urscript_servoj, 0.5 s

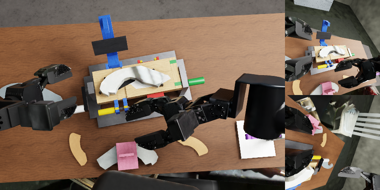R joints -76 -63 104 -131 -30 5 28, 258 18 368, -13 82 -56, 90 33 28, 49. L joints 60 87 60 -152 37 38 -30, 356 158 456, 40 -55 -74, -90 -7 -43, 49. Camera 163 0 1266, 20 -1 -98, -6 -100 0
servoj([-1.3332, -1.1043, 1.8131, -2.2897, -0.5201, 0.0950, 0.4893]) # right
rq_move(104) # right
servoj([1.0461, 1.5235, 1.0474, -2.6488, 0.6510, 0.6597, -0.5284]) # left
rq_move(103) # left

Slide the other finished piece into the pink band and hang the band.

servoj([-1.1701, -1.2876, 1.8284, -2.4474, -0.6567, 0.1827, 0.3122]) # right
rq_move(101) # right
rq_move(101) # left
